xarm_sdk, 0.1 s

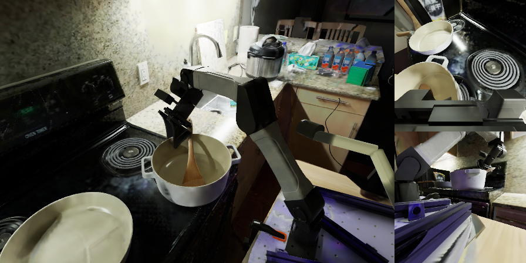R 466 -48 152, 27 68 -68, 86 -49 -16, 50. Camera 65 471 629, 42 -72 -55, -86 -51 0
arm.set_servo_cartesian([465.8, -47.9, 152.2, -166.7, -45.7, 50.5])
arm.set_gripper_position(570)

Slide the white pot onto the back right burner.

arm.set_servo_cartesian([469.5, -42.9, 148.6, -167.2, -46.2, 50.4])
